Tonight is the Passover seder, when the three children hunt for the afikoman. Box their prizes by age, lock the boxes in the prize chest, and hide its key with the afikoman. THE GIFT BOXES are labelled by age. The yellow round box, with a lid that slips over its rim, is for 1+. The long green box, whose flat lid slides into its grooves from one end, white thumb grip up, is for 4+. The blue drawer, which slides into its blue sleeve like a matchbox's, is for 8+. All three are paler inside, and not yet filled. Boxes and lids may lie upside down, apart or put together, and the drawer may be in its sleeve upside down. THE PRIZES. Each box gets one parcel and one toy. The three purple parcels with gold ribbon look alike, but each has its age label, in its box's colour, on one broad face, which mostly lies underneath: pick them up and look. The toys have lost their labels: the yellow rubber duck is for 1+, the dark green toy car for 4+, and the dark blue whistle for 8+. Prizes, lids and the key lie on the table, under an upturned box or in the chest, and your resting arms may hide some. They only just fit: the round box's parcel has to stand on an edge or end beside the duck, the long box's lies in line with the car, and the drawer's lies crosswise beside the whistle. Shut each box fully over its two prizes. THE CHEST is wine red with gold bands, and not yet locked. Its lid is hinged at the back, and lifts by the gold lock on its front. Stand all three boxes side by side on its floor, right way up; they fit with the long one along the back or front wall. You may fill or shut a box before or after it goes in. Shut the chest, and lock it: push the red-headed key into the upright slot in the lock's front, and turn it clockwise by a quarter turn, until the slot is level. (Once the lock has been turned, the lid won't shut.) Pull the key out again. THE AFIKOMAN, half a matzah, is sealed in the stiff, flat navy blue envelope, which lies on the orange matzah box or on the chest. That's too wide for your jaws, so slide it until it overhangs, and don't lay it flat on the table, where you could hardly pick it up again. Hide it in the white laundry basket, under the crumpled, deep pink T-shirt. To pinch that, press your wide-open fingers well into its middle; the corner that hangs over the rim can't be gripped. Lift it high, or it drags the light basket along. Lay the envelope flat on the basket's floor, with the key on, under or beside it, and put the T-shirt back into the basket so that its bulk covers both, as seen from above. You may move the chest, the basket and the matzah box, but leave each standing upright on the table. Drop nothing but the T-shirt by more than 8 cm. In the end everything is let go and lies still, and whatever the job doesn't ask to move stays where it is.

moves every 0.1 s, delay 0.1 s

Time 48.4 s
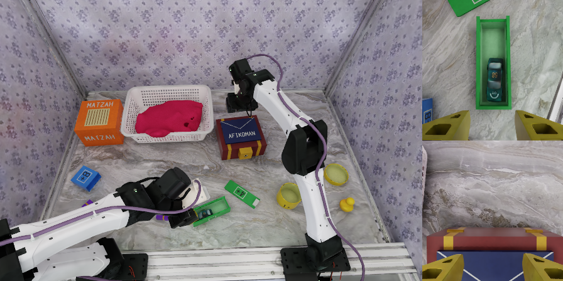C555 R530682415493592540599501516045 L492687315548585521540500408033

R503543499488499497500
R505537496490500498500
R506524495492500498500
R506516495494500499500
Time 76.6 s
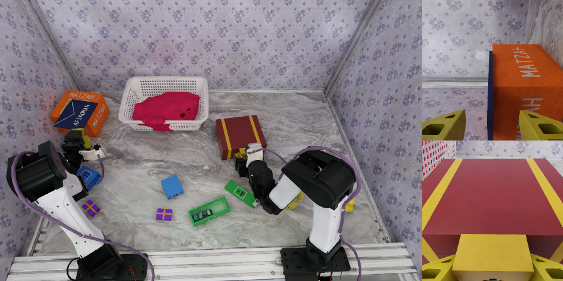C555 R537700375484533593599501517046 L389686387502503600502600497040

R503496497485500495500 L520490465497500495500
R502488499486500496500 L521490462495499491500
R502484501486499496500 L520497463488497481500
R502480502487499496500 L519507465480496470500
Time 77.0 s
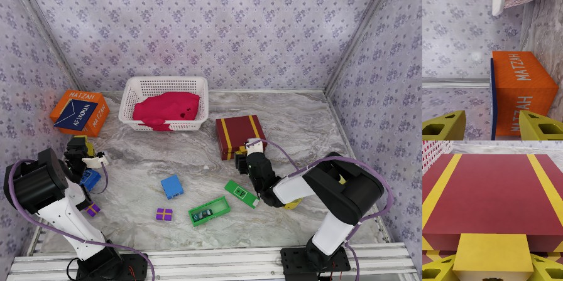C555 R537696375485545588599500517046 L396683376502507600506600493040

R501476505487499496500 L517513468475493463500
R500472508488499497500 L517520469471491458500
R499466514489499497500 L518527469467488457500
R498461519490499497500 L520532468465487456500
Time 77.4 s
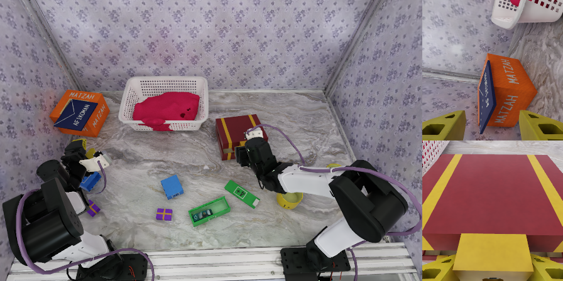C555 R537690376486558580599500517046 L402677367501520598531593481040

R497454528491499498500 L521530466463485457500
R495448536493499499500 L519523466462483458500
R494449545496499499500 L520516463460478459500
R494460548495499498500 L522514458458475460500
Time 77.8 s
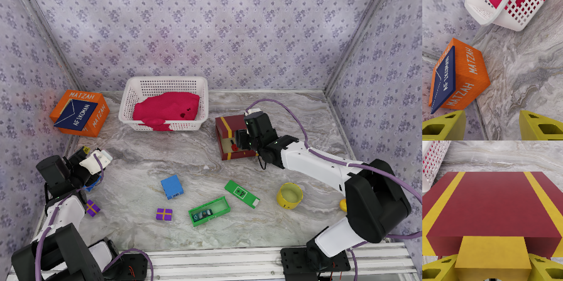C555 R536676383487568572599501517046 L409679359501546589564568464040

R493470550495499498500 L525513449453469462500
R493475553496499498500 L526511443448464464500
R493481555 L527505440446460470500
R494486557499499499500 L527500439444458477500
